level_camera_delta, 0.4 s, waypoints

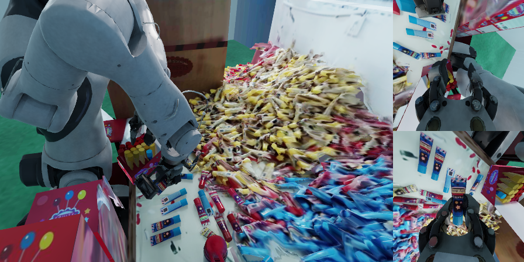R -103 569 466, -24 96 12, -68 -26 68, 21. L -200 475 564, -20 83 -51, -74 -48 -48, 44. Camera 735, 0 60 80, 100 0 0

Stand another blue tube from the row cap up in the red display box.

R493455561519486487489 L565474529484475519501
